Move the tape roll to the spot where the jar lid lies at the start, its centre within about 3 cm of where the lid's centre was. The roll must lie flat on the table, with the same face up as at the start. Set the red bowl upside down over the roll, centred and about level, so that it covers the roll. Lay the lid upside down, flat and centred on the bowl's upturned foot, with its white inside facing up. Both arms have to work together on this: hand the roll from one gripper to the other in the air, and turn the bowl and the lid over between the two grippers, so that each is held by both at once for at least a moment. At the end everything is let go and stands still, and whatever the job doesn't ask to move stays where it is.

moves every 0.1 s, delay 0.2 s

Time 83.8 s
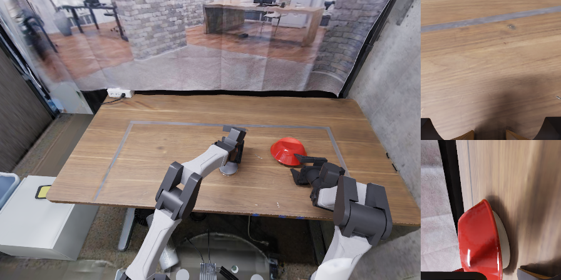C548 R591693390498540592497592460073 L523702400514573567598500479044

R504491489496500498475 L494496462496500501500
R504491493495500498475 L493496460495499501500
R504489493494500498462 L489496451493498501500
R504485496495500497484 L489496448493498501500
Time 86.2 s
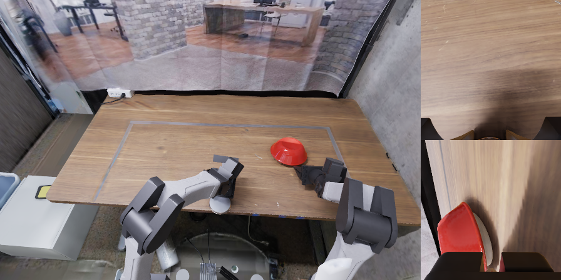C548 R593697387498558581497581442000 L513703358507583555599502484044

R502485512505500497500 L498495493
R502485512505500497500 L501495497
R502484512505500498500 L502497499
R502485511505501498500 L502499500
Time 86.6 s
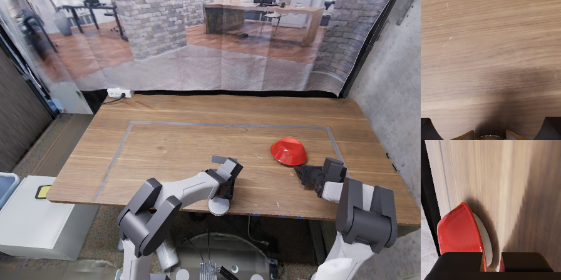C548 R593697388498558581497581442000 L512701356507584554599502485044

R502486510505501498500 L502499500
R502486510504500498500 L503499500
R501486510504500498500 L503499500
R502486510505500498500 L502499500
R502486510505501498500 L502499501
R502486510505501498500 L502499501
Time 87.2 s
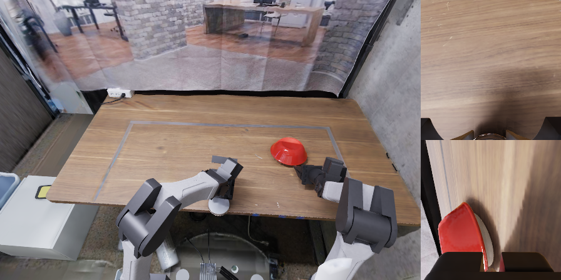C548 R593697388498558581497581442000 L512701356507584554599502485044

R502486510505501498500 L502499501
R502486510505500498500 L502499501
R502486510505500498500 L502499501
R501486510505500498500 L502499501
R501486510505500498500 L502499501
R501486510505500498500 L502499501
R502486510505500498500 L501499501
R502486510505500498500 L501499501
R501486510505500498500
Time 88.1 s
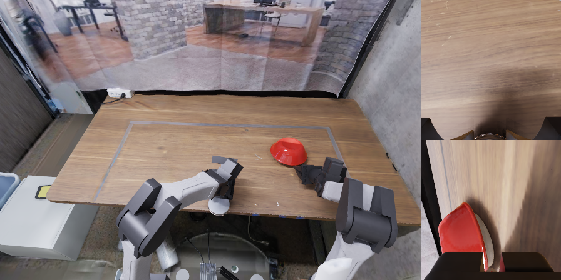C548 R593696388498558582498582442000 L512701356508584553599501484044

R501487509504500498500 L501499501
R501487509504500498500
R501487509504500498500
R501487509504500498500
R501488509504500498500 L501499502
R501488508504500498500 L501499502
R501491506503501499500
R501493504
R501494503
R501497503 L501497504500500500530
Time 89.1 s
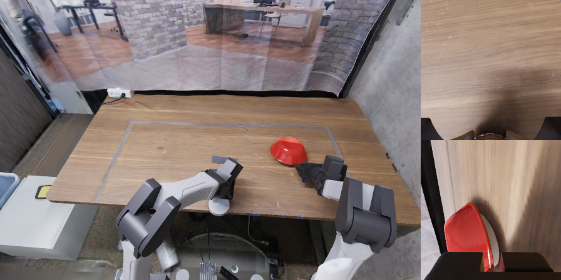C548 R593695389499557582498582443000 L512701356508584553599501484044

R501500502 L501495506500501501530
R500503501 L501481508502502504518
R500506501 L500469509504504507500
R500510500 L498463495506507512481
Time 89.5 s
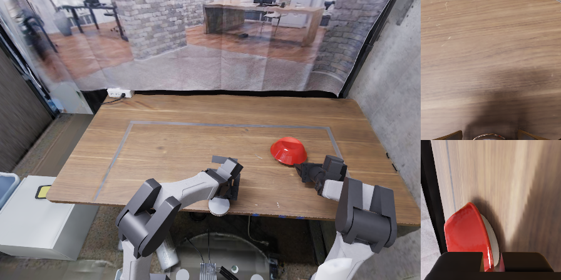C548 R593695390499556583498583444000 L512700357508584554599501484074

R500513497 L495463480508509518481
R499513496 L492474478506508516493
R499511495 L489486471506508518508
R499509496 L482498465506507521500
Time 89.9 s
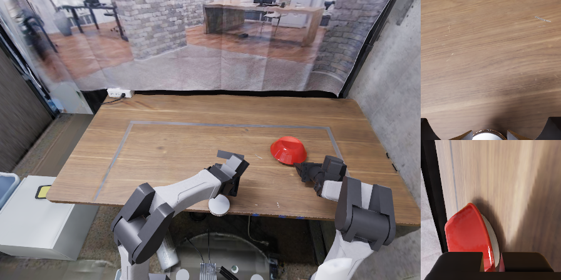C548 R593696390499554584499584446000 L516688354508579561597508476058

R499507496 L479504465505505522500
R499507496 L484500462506506522500
R499507495 L486494463508507521500
R499507496 L484494473508505518500
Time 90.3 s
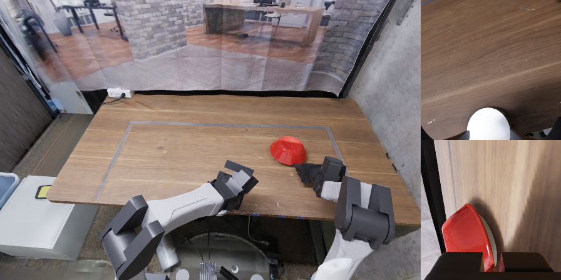C548 R593696390500554584499584446000 L514687343502576565592524470056

R499507496 L483493471508505519500
R499507496 L483494469510505520500
R499507496 L482495471509505519500
R499507496 L484497472510508520500
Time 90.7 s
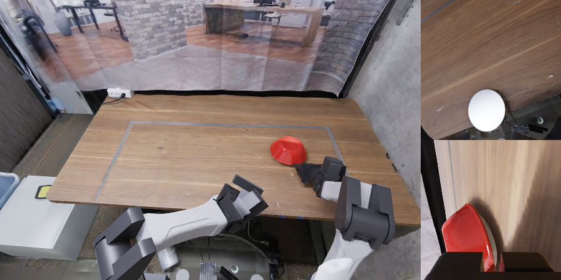C548 R593696390500554584499584446000 L513685333499569572586538465056

R499507496 L485499479512509519500
R499506496 L486503489515512519500
R499504498 L489506497516515518500
L494506505517516517500
